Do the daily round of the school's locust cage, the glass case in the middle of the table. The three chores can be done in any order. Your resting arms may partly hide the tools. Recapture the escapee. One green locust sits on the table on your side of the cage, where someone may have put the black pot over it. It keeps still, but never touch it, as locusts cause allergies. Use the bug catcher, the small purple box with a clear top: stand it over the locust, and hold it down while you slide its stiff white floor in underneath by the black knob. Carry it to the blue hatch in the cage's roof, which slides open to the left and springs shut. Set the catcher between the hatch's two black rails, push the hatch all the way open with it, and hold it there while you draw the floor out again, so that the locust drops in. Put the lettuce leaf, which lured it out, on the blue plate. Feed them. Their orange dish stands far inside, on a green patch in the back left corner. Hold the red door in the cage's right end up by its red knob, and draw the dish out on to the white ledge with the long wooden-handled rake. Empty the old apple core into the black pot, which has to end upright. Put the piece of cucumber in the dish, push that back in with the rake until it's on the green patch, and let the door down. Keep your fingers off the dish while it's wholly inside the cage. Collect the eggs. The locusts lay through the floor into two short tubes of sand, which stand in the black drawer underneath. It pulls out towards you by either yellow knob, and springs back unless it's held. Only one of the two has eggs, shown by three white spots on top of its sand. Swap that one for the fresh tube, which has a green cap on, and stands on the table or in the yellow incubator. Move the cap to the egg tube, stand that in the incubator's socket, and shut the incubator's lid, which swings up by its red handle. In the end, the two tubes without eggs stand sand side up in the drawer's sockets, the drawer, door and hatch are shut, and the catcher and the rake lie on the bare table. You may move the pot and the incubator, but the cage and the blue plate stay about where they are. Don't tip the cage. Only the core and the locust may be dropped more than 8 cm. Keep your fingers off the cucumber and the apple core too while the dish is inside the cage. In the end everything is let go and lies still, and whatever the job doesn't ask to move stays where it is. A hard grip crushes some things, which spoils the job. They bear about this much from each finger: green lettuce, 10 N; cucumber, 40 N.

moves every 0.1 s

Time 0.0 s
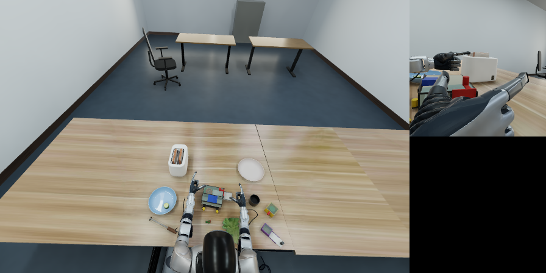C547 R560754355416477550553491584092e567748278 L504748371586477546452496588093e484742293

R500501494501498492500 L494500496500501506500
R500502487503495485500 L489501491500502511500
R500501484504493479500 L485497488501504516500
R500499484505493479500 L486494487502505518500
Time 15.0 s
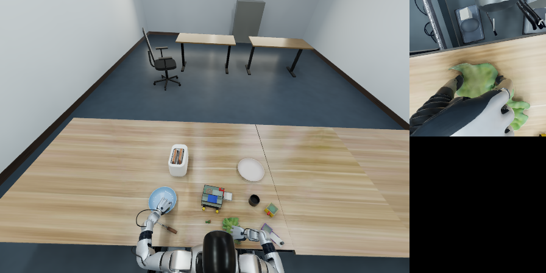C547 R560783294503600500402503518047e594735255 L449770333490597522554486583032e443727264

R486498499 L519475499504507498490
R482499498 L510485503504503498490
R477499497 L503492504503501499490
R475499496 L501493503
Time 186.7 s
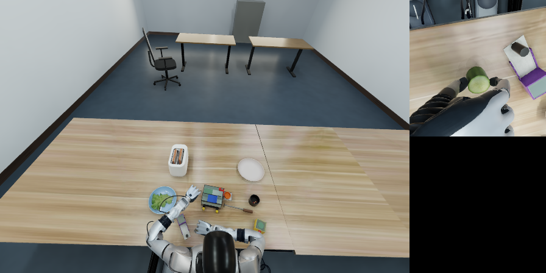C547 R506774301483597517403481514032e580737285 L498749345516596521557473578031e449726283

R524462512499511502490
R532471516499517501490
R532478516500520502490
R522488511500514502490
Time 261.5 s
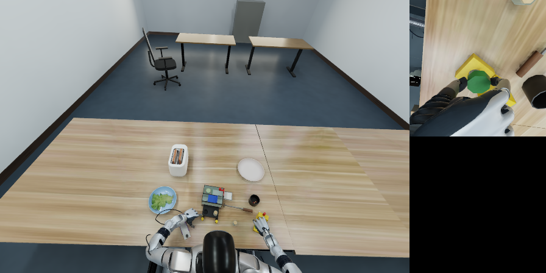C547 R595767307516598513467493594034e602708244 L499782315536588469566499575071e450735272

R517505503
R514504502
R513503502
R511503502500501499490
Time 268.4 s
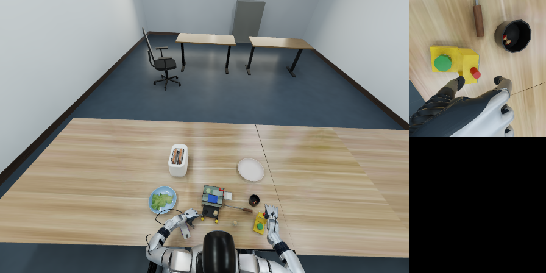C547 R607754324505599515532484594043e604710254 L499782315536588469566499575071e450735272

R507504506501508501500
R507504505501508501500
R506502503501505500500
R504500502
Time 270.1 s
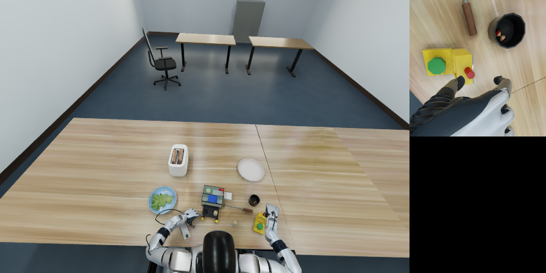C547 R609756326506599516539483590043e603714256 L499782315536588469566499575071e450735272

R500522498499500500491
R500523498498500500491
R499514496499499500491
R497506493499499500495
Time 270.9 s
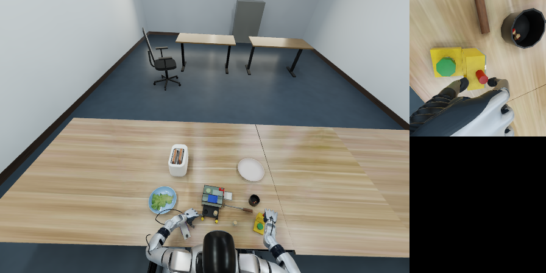C547 R607761320507599515539483591028e603716251 L499782315536588469566499575071e450735272

R489501481505500499500
R489501480509500498500
R489503480513500496500
R488504480516500495500
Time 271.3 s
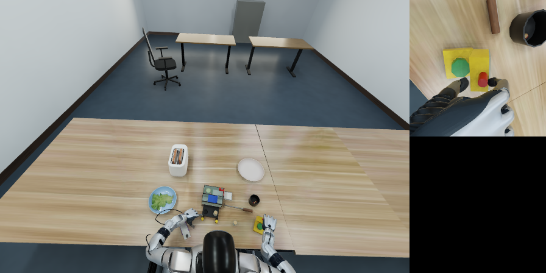C547 R604762312510596526539472588028e601717244 L499782315536588469566499575071e450735272

R490505483515500494500
R491507485512499495500
R492507487511499495500
R492508486511499496500
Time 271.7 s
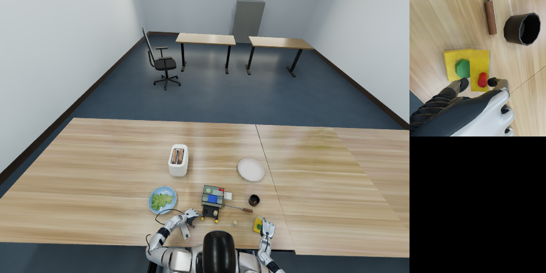C547 R602762309517589543536454581028e597723238 L499782315536588469566499575071e450735272

R493510486509499496500
R493511487508499496500
R492512487507499497500
R492513486507499498500
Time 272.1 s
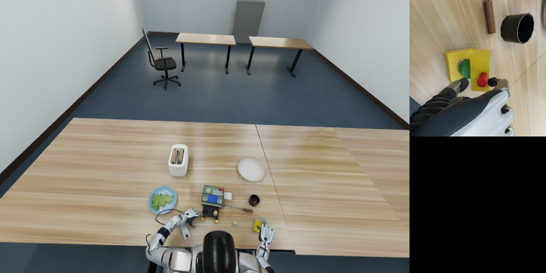C547 R601764305523582553533442574028e593727234 L499782315536588469566499575071e450735272

R491516484506499498500
R490519482506499498500
R490521483504499499500
R491521485
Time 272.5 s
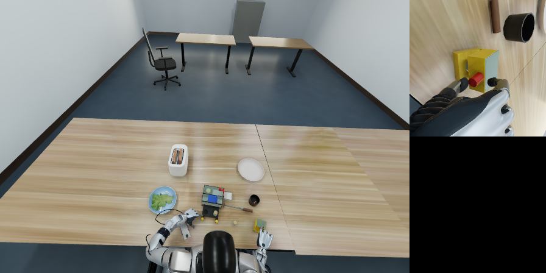C547 R599769301526576560531434569028e588731231 L499782315536588469566499575071e450735272

R492520487500499501508
R492519488499499501508
R491514487497499502508
R491509485496499503506
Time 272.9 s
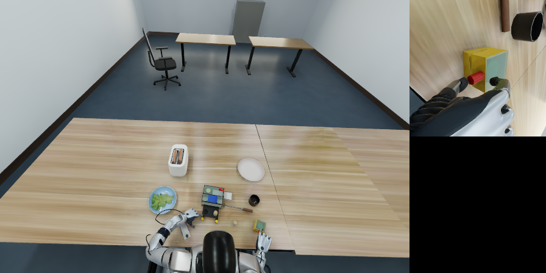C547 R599773298527575560530434569033e587732230 L499782315536588469566499575071e450735272

R490497486493499505506
R490487488491499506500
R492480495487499507505
R494478500485500508500
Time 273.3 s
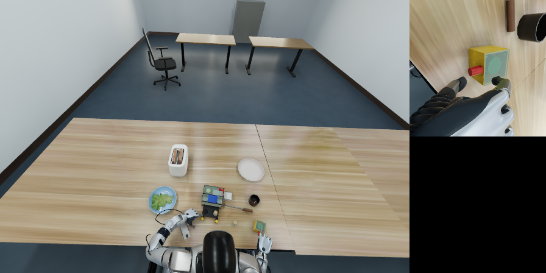C547 R598768296523583552531444576038e590725228 L499782315536588469566499575071e450735272

R485480506485495507500
R477482508486490506500
R469491510489485504500
R465499510490483504500
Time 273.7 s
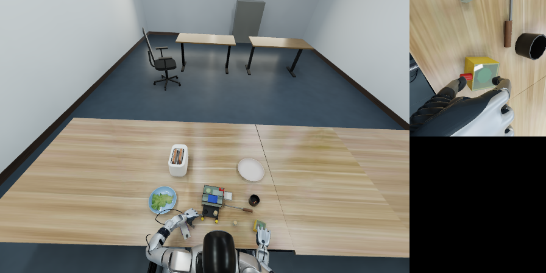C547 R591761301514589543522455587038e597718233 L499782315536588469566499575071e450735272

R463504510490482503500
R462505509489480503500
R462506508489480503500
R461507508489480503500
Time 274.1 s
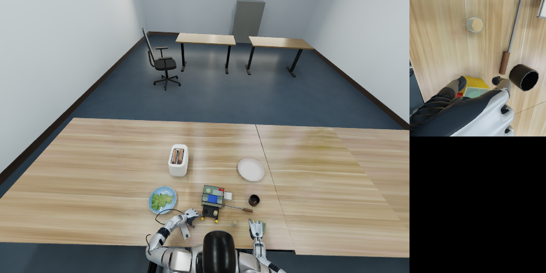C547 R582760306505593538503462593038e600717239 L499782315536588469566499575071e450735272

R462507508489481502505
R462507507489480502505
R464512506489481501500
R468516504489482501500
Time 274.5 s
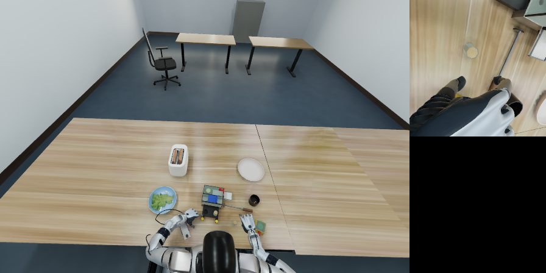C547 R568760313496595530479470593041e601719248 L499782315536588469566499575071e450735272

R476517501490487501500
R484521496491492501500
R489522494493496502500
R492521495495497501500
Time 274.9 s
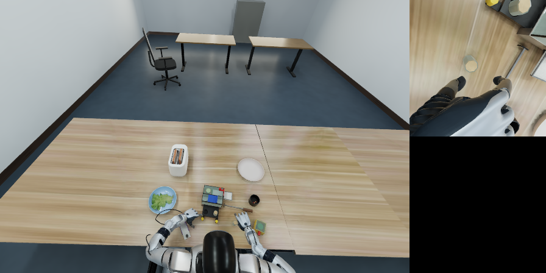C547 R564766315494597523471476592041e601723252 L499782315536588469566499575071e450735272

R493517495497497501500
R493514496498497501500
R494513496497498501500
R494512496497498502500
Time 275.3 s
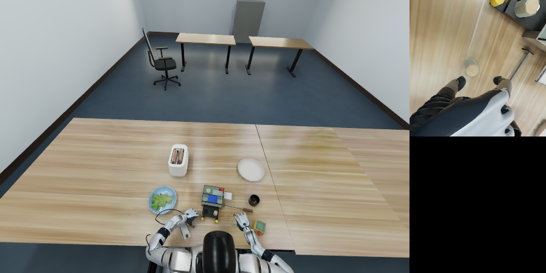C547 R563769315494597522469477592041e600725252 L499782315536588469566499575071e450735272

R493512496497498502500
R493511495498498502500
R493508496498498502500
R495506495
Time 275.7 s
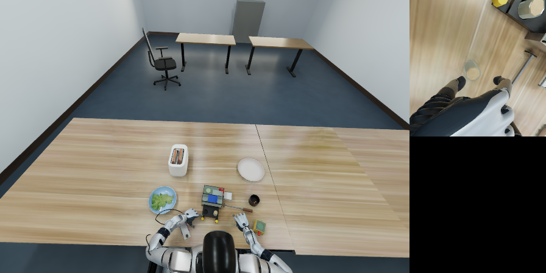C547 R563772315493597522467477592041e599726253 L499782315536588469566499575071e450735272

R495504495
R495504495
R495504495
R495504495
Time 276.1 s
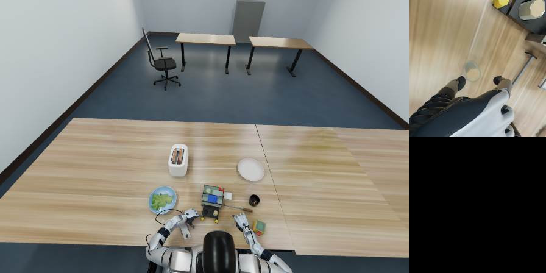C547 R562772315493597522467477592041e599726253 L499782315536588469566499575071e450735272

R496503496
R497502497
R498501498
R498500499
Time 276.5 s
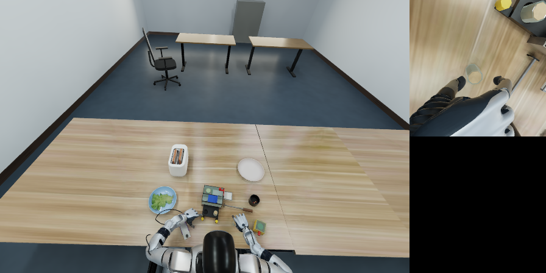C547 R562773314492598521467478592041e599727253 L499782315536588469566499575071e450735272

hold
hold
hold
hold
R500506500
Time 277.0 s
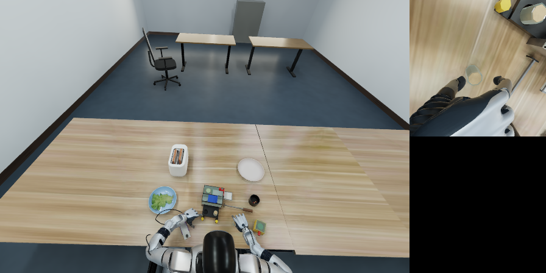C547 R561773314491598520467478592042e599727253 L499782315536588469566499575071e450735272

R500513500
R502516501
R502516501
R502511501
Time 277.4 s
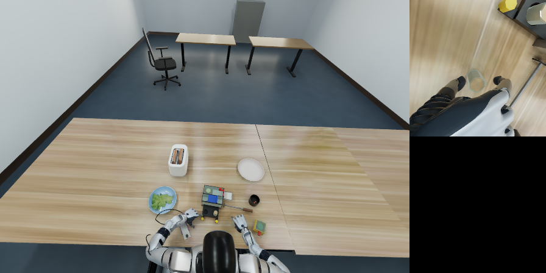C547 R561778314490598520468478592042e598729253 L499782315536588469566499575071e450735272

R501508501
R502504501
R501502501
R501501501501500499467
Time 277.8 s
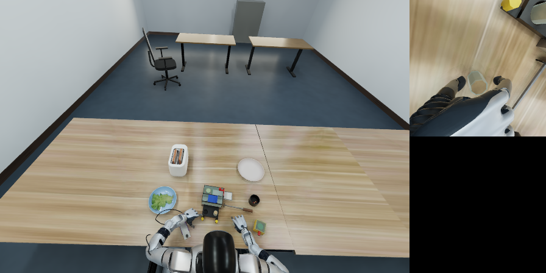C547 R561779314491598519468479592042e597730253 L499782315536588469566499575071e450735272

R501500501501500499467
R501500501501500499486
R502500501501500499490
R502500501501500499490
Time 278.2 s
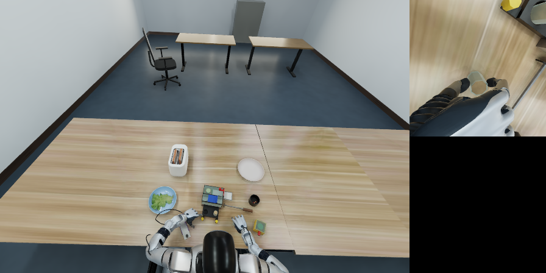C547 R561779314491598520467478592025e597731253 L499782315536588469566499575071e450735272

R501500501501500499490
R501497500
R500495500
R499490500
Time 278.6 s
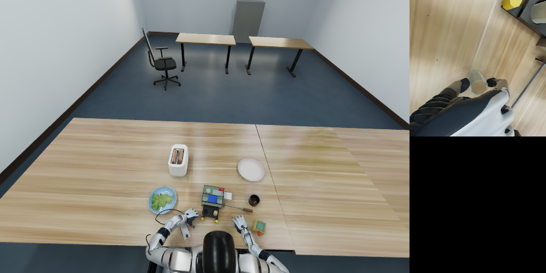C547 R561779314492598520467478592025e597730253 L499782315536588469566499575071e450735272

R499486501
R500479501
R499475500
R500482500
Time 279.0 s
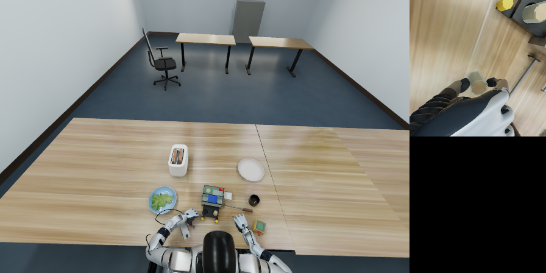C547 R562772314493598521466478592025e599727252 L499782315536588469566499575071e450735272

R499491500
R500497501
hold
hold
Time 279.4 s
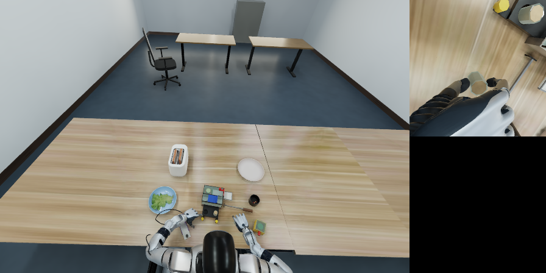C547 R561771314492597521467478592025e599726253 L499782315536588469566499575071e450735272

R489487503
R478475506
R466475510
R462485510500499500490
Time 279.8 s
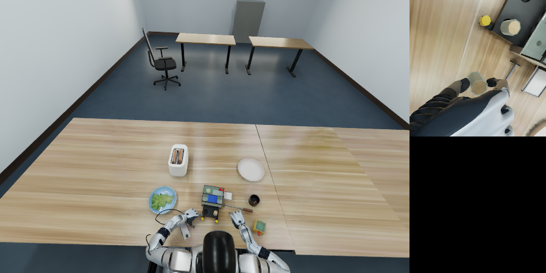C547 R553764317491597521467477592025e597730257 L499782315536588469566499575071e450735272

R465494509
R467499508
R465502509
R466502509500499498490
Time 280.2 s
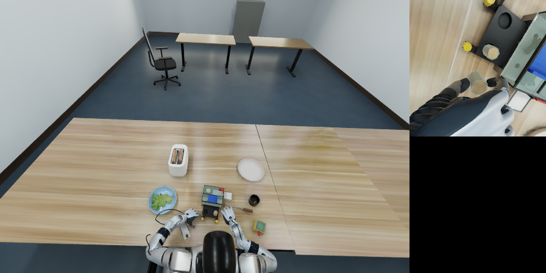C547 R540763321490597521467477591025e588740265 L499782315536588469566499575071e450735272

R465502510
R464503510
R465502510
R466505510
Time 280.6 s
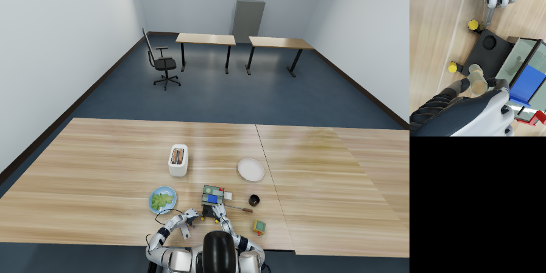C547 R527763325490597520466478591025e577746273 L499782315536588469566499575071e450735272

R465507511500499498490
R465508510
R478505507
R484509504
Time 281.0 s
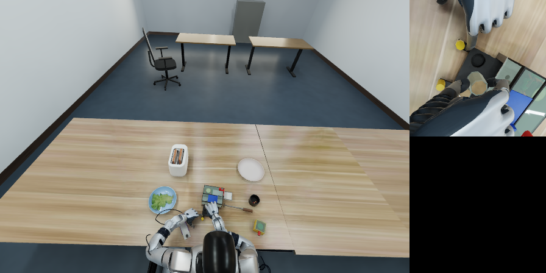C547 R518766328492598519466479592025e567748278 L499782315536588469566499575071e450735272

R487511504
R485512504
R487511503
R488509501
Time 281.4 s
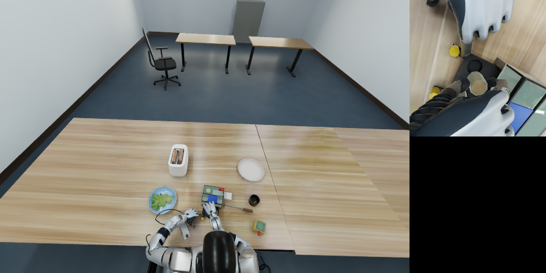C547 R515769330493598520466479591025e564748278 L499782315536588469566499575071e450735272

R489507500
R491505500
R492504499
R493505499
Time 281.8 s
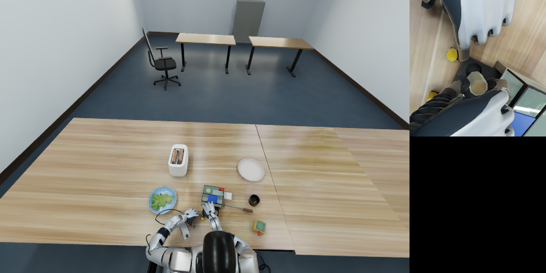C547 R514773330493598520466479592025e563749277 L499782315536588469566499575071e450735272

R494506498
R494505498
R493501498
R493499499
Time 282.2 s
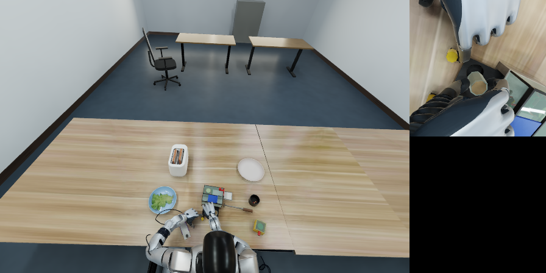C547 R514775330493598520466479592025e562749276 L499782315536588469566499575071e450735272

R493498498
R493498498
R493497498
R493497498
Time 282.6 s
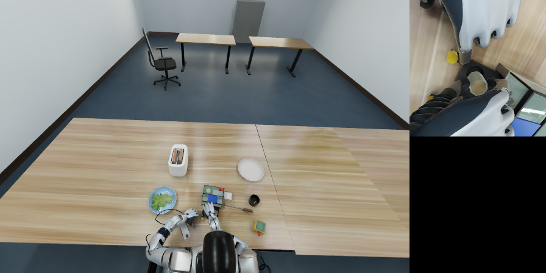C547 R513775330492598520466479592025e562749277 L499782315536588469566499575071e450735272

R495498499
R496498500
R498498500
hold
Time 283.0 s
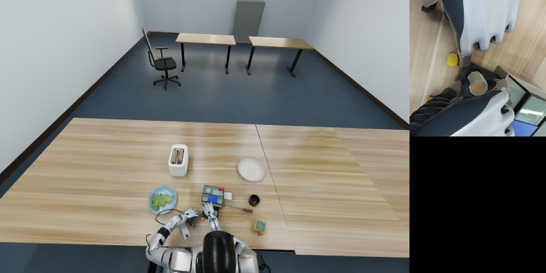C547 R512774330492598520465478591025e562749277 L499782315536588469566499575071e450735272

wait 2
R500501500
R501502500
R501502500
R501503500
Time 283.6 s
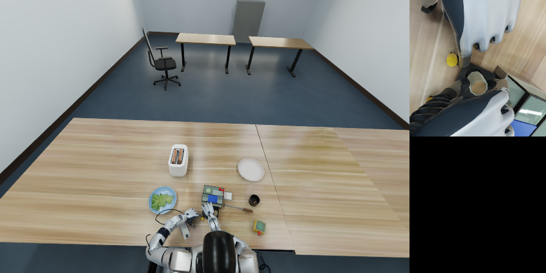C547 R512774330492597521464477591025e562749277 L499782315536588469566499575071e450735272

R501504500
R501505499
R501505499
R500504499
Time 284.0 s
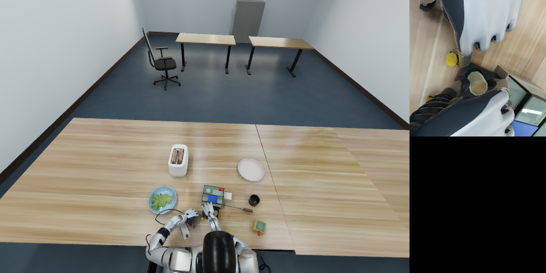C547 R513775330492597521464477591025e562749276 L499782315536588469566499575071e450735272

R500504499
R500505499
R499505499
R499505499
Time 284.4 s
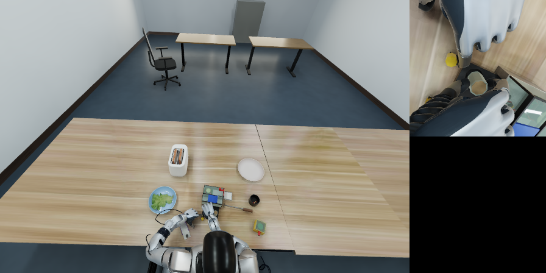C547 R513775330492597521464477591025e562749276 L499782315536588469566499575071e450735272

R500504499
R501503499
R501503498
R501503498
R501503499
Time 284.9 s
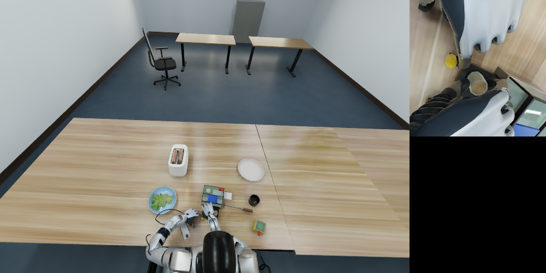C547 R512776330492597522464477590025e561749276 L499782315536588469566499575071e450735272

R501503499
R501503499
R501502499
R501502499
R501501498
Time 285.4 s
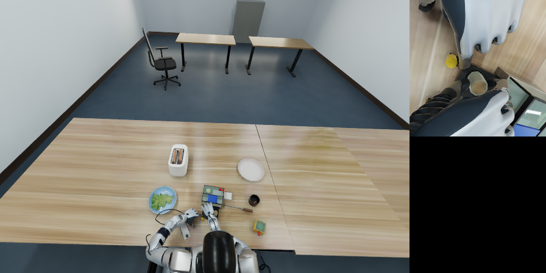C547 R512776330492597522464477590025e561749276 L499782315536588469566499575071e450735272

R502499497
R501496499
R501496500
R501498501
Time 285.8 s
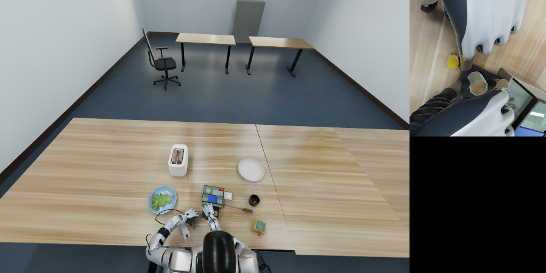C547 R512776329492598519464479591025e562749276 L499782315537588469567498574071e450735272

R500499501
hold
R500500502
hold
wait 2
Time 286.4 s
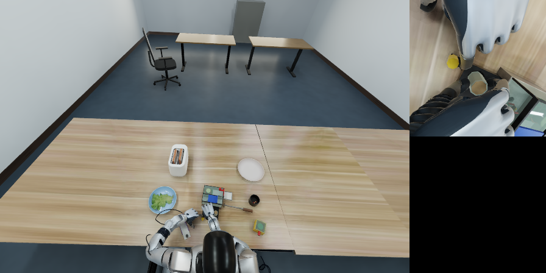C547 R513777330492598520465478591025e562749276 L499782315536588469567499575071e450735272

hold
R500501501
R499501501
R499502501
hold
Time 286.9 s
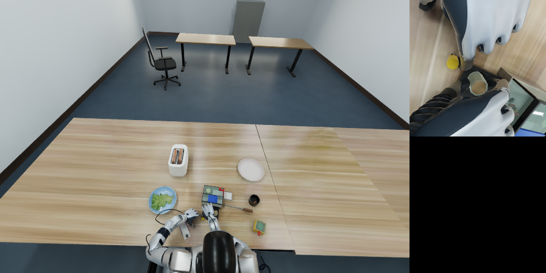C547 R513777330492598520464478591025e561749276 L499782315536588469566499575071e450735272

R499500501500500501519
R499499500500500501519
R499499500500500501510
hold
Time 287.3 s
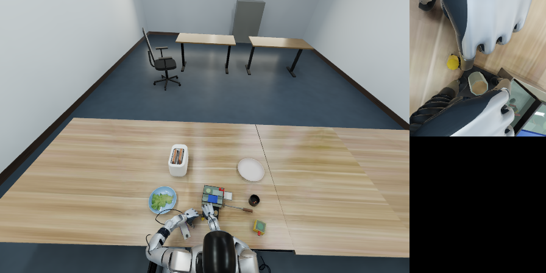C547 R513778330492598520465479591036e561749276 L499782315536588469566499575071e450735272

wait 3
R500496500
R500492500
R501484500
R502477500
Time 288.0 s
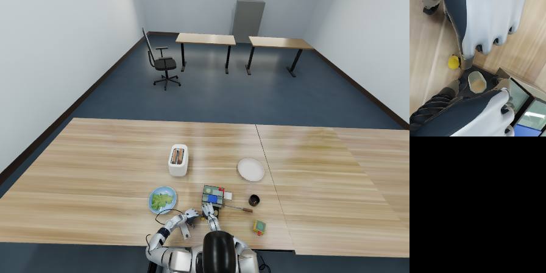C547 R512774329491598519465479591036e563749276 L499782315536588469566499575071e450735272

R514469494502501500505
R526464487502501501505
R535470484501501502508
R534478484501500503506
